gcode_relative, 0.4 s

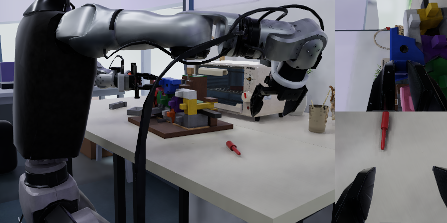R 308 -300 110, 23 56 -80, 92 -39 -1, 63. L 302 97 134, 61 -79 -2, -1 2 -100, 14. Camera -232 -733 236, 55 81 -19, 83 -56 0

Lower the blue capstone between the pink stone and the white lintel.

T1 G91 G1 X0.0 Y0.0 Z0.0 A0.0 B0.0 C0.0 S63.9
T2 G91 G1 X3.4 Y0.3 Z-1.0 A-0.5 B0.5 C0.8 S0.0
